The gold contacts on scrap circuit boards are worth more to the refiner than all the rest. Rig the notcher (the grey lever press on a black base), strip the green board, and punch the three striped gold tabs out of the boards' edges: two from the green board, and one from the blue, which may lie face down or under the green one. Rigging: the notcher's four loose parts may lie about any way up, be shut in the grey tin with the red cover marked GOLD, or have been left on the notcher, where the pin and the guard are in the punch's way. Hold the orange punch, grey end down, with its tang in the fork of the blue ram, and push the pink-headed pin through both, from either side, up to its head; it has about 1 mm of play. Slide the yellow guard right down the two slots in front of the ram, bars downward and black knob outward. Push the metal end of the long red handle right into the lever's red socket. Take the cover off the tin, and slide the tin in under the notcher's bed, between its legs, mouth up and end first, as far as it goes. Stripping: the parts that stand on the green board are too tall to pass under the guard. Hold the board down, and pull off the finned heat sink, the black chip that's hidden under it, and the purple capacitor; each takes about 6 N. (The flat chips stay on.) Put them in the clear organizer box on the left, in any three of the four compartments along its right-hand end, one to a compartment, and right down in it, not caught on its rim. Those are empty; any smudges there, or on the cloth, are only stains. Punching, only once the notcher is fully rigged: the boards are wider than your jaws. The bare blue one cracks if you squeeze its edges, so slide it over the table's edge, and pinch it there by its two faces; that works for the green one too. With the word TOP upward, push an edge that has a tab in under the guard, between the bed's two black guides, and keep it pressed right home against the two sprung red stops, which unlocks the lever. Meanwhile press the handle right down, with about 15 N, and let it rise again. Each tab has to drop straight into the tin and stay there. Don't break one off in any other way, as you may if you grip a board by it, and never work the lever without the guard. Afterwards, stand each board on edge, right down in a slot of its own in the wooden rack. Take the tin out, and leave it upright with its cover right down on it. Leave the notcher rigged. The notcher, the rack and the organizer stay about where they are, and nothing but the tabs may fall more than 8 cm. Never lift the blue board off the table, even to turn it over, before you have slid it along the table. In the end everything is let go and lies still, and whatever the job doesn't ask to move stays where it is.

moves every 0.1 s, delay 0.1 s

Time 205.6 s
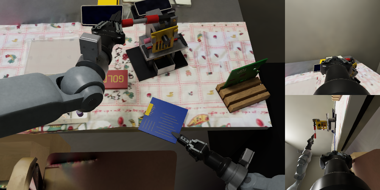C562 R528715332419503559503600500004e634641262 L488653402523518596597499476002e401602286

R503484508512500489497
R504486509513500489497
R504487508514500488497
R505488509514500488497
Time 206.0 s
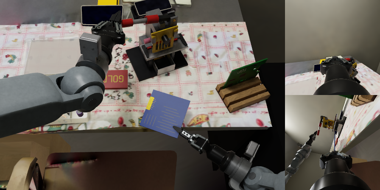C562 R529710335420506559521596517004e637635261 L488653402523518596597499476002e401602286

R504488508513500488497
R504488509514500488497
R504487509514499488497
R504489509513500488497
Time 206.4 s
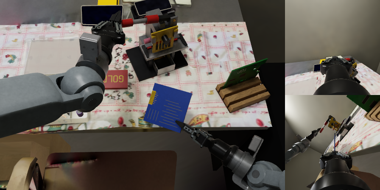C562 R531706338421510561536587533004e638631261 L488653402523518596597499476002e401602286

R505488509514500488497
R504489507514499488497e505494493
R505490509513500488497e505495492
R504490510513501488497
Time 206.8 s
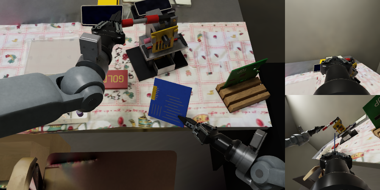C562 R533703342423514562553567551004e640627259 L488653402523518596597499476002e401602286

R503491508514500488497
R504490509514499488497
R505493508513500487497
R505492509514500488497
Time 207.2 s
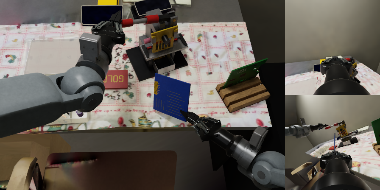C562 R535700345426516565565545562004e641625258 L488653402523518596597499476002e401602286

R503493508513499488497e502501493
R504494509513500488497e503502492
R505494509513501488497
R504495507513500488497
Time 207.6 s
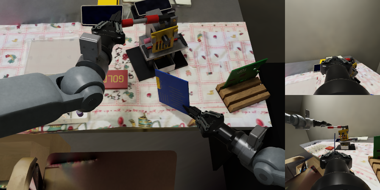C562 R536698349429517569571518568004e641625256 L488653402523518596597499476002e401602286

R504495508513499488497
R505496508513500487497
R505496509513500487497
R504496508513499488497
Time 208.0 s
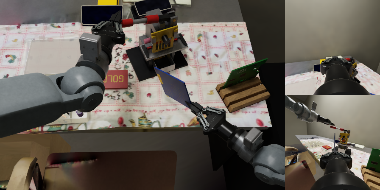C562 R538697352432517572571491569004e642624256 L488653402523518596597499476002e401602286

R504496509513500488497e500504497
R505498509513500487497e500505497
R505498509513500487497
R506499509513500487497
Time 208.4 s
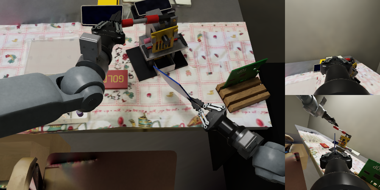C562 R539696354435516574567467566004e642625256 L488653402523518596597499476002e401602286

R505499509513500487497
R504500509513500487497
R504501509513500488497
R505501510513500488497
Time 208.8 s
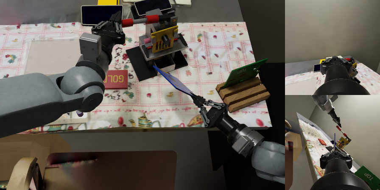C562 R541695357438514577558442558004e641626257 L488653402523518596597499476002e401602286

R505503509513500487497
R505504509513500487497
R505505509513500487497
R506505509513501487497
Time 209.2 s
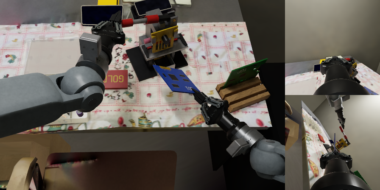C562 R543695361440509579543420542004e640628259 L488653402523518596597499476002e401602286

R506505508512501487497
R505506508512500487497
R505505509513500486497
R506505510513500486497
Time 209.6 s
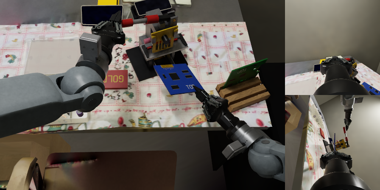C562 R544697364441506581526407525004e638630261 L488653402523518596597499476002e401602286

R506505509513500487497
R506504510513500488497
R504504511510500489497
R503504512509501490497
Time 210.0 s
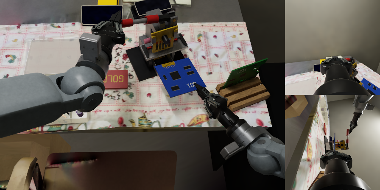C562 R546698367442502581510401509004e637631264 L488653402523518596597499476002e401602286

R500502513505501495497
R497501512
R498500511
R498499510
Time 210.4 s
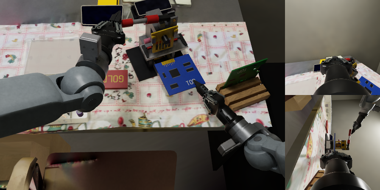C562 R546700371442501582502400502004e635633266 L488653402523518596597499476002e401602286

R498499509
R498499509
R498498509
R499499508501500499497
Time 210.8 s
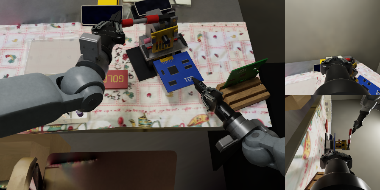C562 R545700374442501582502400502004e634634268 L488653402523518596597499476002e401602286

R500499505
R501499503
R500499502
R500499502
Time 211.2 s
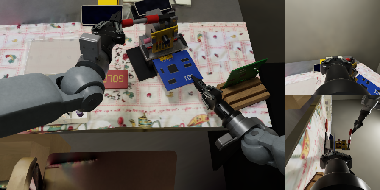C562 R544700375442501582501400501004e633634269 L488653402523518596597499476002e401602286

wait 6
R499499502501499500497
R497498504
R498498504
R497499505501499501497
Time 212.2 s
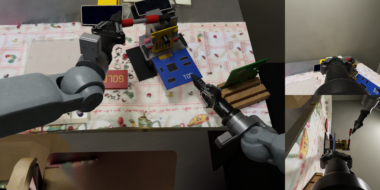C562 R544699377442500581501400500004e633635270 L488653402523518596597499476002e401602286

R498500506
R498500505
R499500505
R498500506
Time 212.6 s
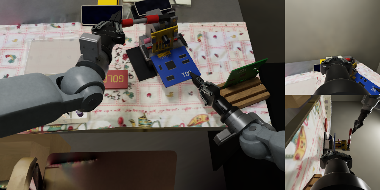C562 R543699379441499581501400499004e631635271 L488653402523518596597499476002e401602286

R498500506
R498500506
R498500506
R499500506
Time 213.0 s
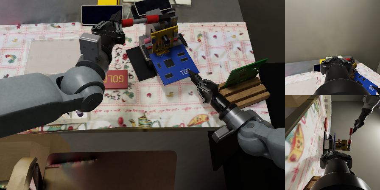C562 R542699381441499581501400499004e630636272 L488653402523518596597499476002e401602286

R498500506
R497500506
R497499505
R497500505
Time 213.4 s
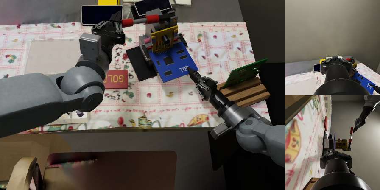C562 R541699383441499581501400499004e629637274 L488653402523518596597499476002e401602286

R497500506
R497500505
R497500505
R497500506
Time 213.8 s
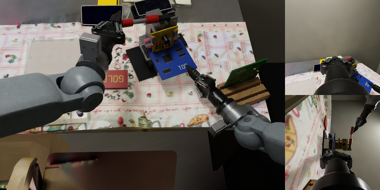C562 R540699385441499581501400499004e628637275 L488653402523518596597499476002e401602286

R498500504
R498500503
R498500503
R498499503
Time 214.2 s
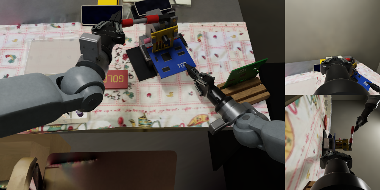C562 R539699387441499581501400499004e627638276 L488653402523518596597499476002e401602286

R498499503
R498500503
R500500500
hold
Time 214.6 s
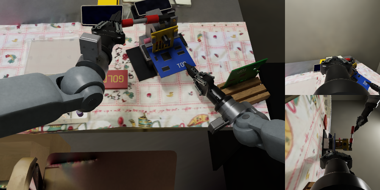C562 R539699388441499581501400499004e627638276 L488653402523518596597499476002e401602286

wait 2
R500500501 L500510500
R499500501 L500521500
L499530500
L498530500
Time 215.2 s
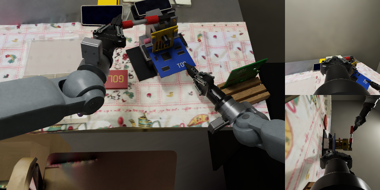C562 R539699388441499581501400499004e627638277 L488658402524517596597499476002e402604286

L499526500
L499522500
L500519500
L500521500
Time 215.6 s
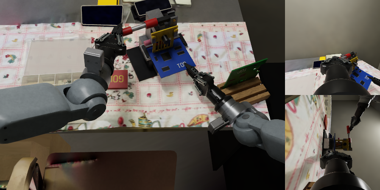C562 R539700388441499581501400500004e627638277 L488666402523517596597499477002e404609288

L499522499
L499525497
L499527496497500501500
L499525495497500501500
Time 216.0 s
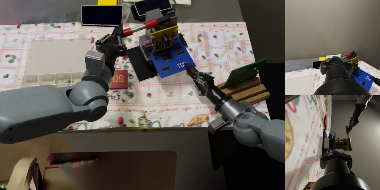C562 R539700388441499581501400500004e627638277 L488669403523515596597499476002e405611289

L498516497
L499507501
L500510500
L500511499
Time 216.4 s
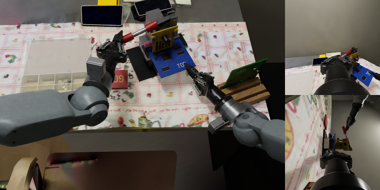C562 R539700388441499581501400500004e627638277 L488674402523516596597499477002e406614289

L500511499
L500511498
L500511497
L500511497
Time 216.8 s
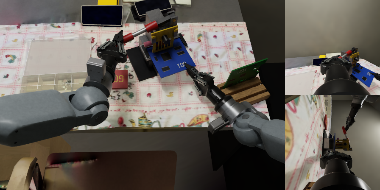C562 R539700388441499581501400500004e627638277 L488674403523515596597499477002e406614290

L500511497
L500511497
L500511497
L500511497
L500511497
L500499497
L500487497
L500474498
L500466499
L500464499
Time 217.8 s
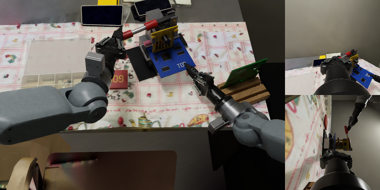C562 R539700388441499581501400500004e627638277 L488668402523517596597499477002e404610288

L500465499
L499467499
R502498494 L492473490
R505498488 L485478481
